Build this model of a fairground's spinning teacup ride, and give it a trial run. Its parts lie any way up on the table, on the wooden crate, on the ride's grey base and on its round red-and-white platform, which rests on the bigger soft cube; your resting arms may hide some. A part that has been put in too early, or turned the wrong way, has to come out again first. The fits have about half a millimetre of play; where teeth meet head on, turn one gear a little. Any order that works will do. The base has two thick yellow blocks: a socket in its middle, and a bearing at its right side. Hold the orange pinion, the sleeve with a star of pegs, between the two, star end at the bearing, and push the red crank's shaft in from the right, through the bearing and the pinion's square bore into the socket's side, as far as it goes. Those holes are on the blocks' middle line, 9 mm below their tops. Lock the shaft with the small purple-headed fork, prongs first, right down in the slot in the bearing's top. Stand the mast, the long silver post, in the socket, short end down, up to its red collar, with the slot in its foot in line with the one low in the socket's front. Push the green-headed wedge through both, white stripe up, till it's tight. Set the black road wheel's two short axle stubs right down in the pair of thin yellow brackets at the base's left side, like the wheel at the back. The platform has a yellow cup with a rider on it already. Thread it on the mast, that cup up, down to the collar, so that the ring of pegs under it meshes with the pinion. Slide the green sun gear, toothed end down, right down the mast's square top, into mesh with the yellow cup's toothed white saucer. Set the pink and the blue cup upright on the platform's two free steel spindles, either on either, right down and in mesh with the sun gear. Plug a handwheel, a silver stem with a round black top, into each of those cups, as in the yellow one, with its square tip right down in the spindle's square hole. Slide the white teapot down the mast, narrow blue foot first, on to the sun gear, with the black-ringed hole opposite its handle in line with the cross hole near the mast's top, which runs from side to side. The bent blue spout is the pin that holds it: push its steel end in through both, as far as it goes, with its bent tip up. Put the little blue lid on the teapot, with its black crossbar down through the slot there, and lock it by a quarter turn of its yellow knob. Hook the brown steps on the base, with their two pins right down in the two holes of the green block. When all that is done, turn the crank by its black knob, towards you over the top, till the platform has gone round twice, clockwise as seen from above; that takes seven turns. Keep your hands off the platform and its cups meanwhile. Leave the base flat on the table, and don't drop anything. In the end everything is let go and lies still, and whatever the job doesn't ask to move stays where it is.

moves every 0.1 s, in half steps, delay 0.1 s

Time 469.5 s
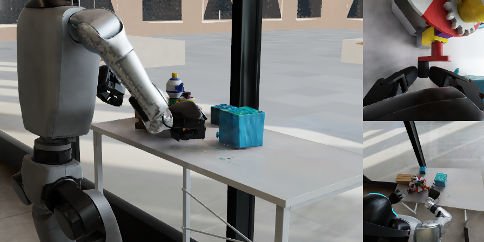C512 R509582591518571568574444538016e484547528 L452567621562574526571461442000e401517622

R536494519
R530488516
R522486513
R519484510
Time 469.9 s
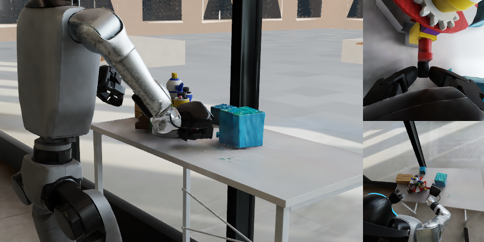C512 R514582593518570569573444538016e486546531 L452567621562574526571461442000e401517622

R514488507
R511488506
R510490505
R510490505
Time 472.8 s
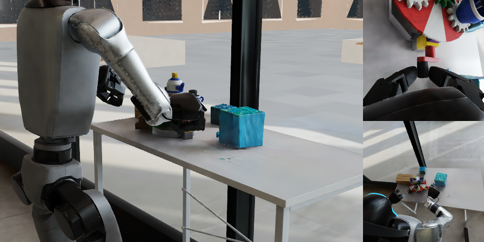C512 R509577591519569570574443536016e485547527 L452567621562574526571461442000e401517622

R519532510
R526518514
R529506517
R527490516
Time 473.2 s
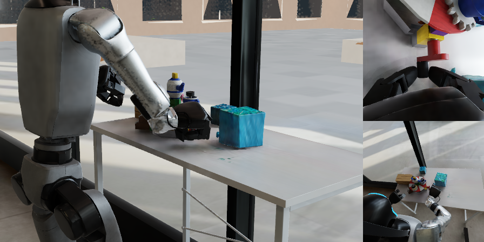C512 R512582592518571568575445537016e485546530 L452567621562574526571461442000e401517622

R526478514
R519466510
R516454510
R507444505505500493490
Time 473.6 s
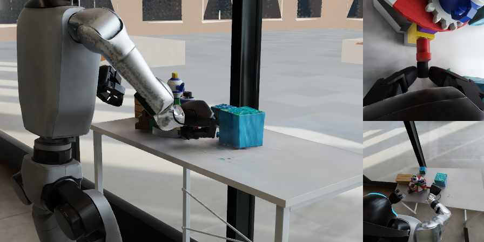C512 R515581594516573567575447539016e487545531 L452567621562574526571461442000e401517622

R498444501505500493490
R479466492
R473474487
R466484485
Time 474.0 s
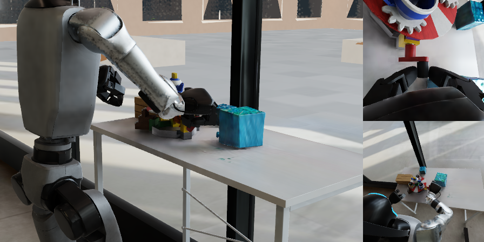C512 R515573593518571568574445538016e489543529 L452567621562574526571461442000e401517622

R463494482
R464508483
R467520484
R475530490
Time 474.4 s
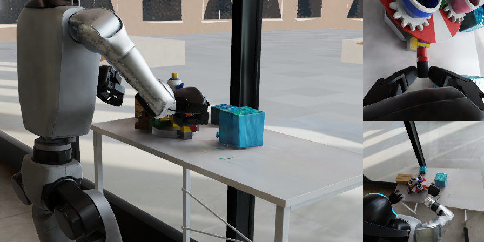C512 R510573591518571568574444537016e487545527 L452567621562574526571461442000e401517622

R481538493
R493544498
R501548502
R514538507
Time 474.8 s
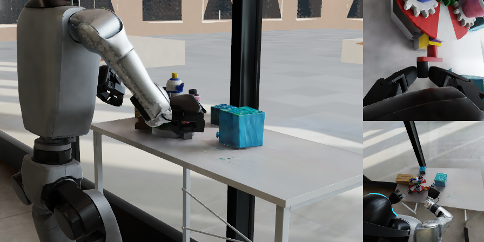C512 R508579591519570569574444537016e485547527 L452567621562574526571461442000e401517622

R522528513
R527514516
R530502519
R527486516
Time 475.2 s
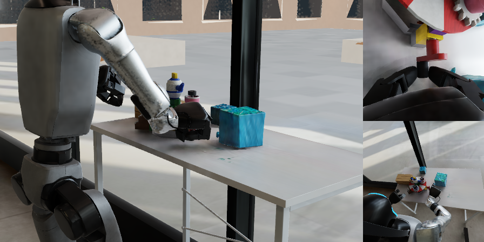C512 R513583592518571568575445537016e485546530 L452567621562574526571461442000e401517622

R524476516
R518464511
R514454509
R504448505503500495490
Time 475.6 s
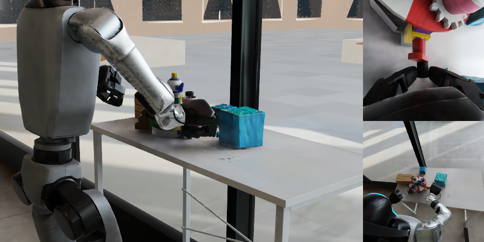C512 R516580594517572568575446538016e487544531 L452567621562574526571461442000e401517622

R488460495
R477468489
R470474487
R468486485
